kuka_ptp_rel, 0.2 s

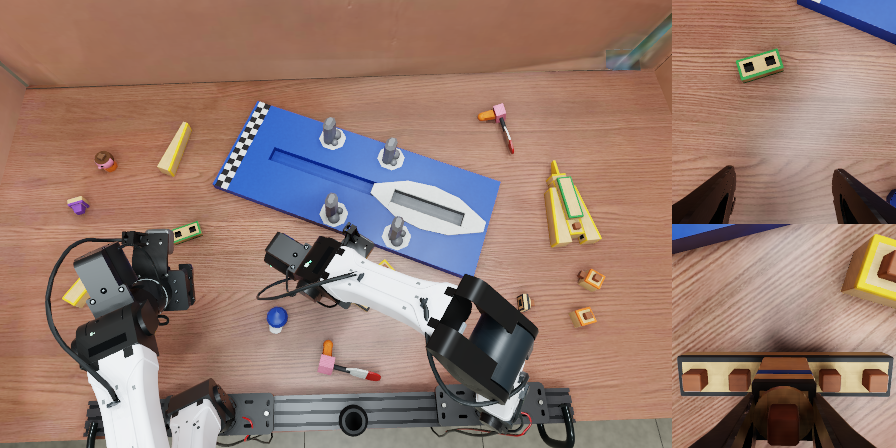R joints 56 112 78 -56 15 92, 239 21 64, 21 -16 -96, -59 -81 0, 31. L joints 24 54 42 -47 12 19, 234 309 164, 55 1 -83, 1 -100 0, 57. Camera 32 32 909, 36 -1 -93, -4 -100 0

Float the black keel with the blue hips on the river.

R: PTP_REL {A1 -0.11, A2 -1.32, A3 2.66, A4 -3.48, A5 -0.02, A6 -0.12}
R: GRIP(17.7)
L: GRIP(57.8)
